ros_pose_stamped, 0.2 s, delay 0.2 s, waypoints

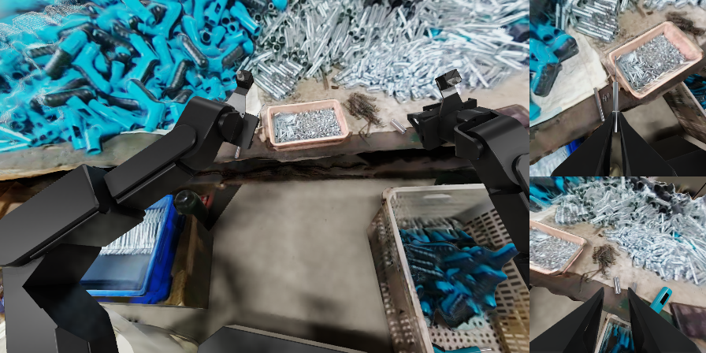R 685 -197 709, 79 32 -52, 48 -85 20, 34. L 601 181 707, 55 -14 -83, -28 -96 -3, 9. Camera 243 41 1149, 48 15 -86, 17 -98 -8
right_pose: {position: {x: 0.6852, y: -0.1965, z: 0.7091}, orientation: {x: -0.829, y: -0.269, z: -0.488, w: 0.036}}
right_gripper: {position: 0.0343}
left_pose: {position: {x: 0.6011, y: 0.1807, z: 0.7067}, orientation: {x: 0.945, y: -0.141, z: 0.294, w: 0.030}}
left_gripper: {position: 0.0088}

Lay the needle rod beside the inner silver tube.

right_pose: {position: {x: 0.7015, y: -0.2190, z: 0.6992}, orientation: {x: -0.864, y: -0.195, z: -0.462, w: 0.042}}
right_gripper: {position: 0.0357}
left_pose: {position: {x: 0.6014, y: 0.1932, z: 0.6946}, orientation: {x: 0.956, y: -0.077, z: 0.283, w: 0.016}}
left_gripper: {position: 0.0000}
